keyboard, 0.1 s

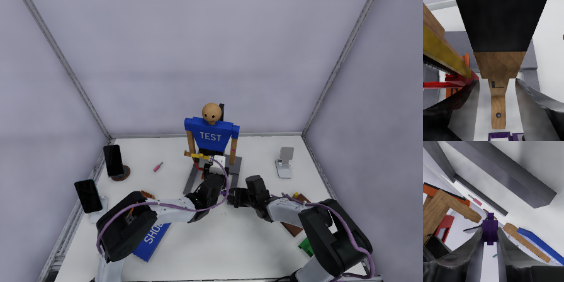R 67 775 430, -45 69 57, -13 58 -80, 15. L 29 701 495, 21 17 96, 98 0 -22, 41. Camera 836, 0 72 69, 100 0 0

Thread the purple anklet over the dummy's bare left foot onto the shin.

R> d1 w1 x15 L> x1
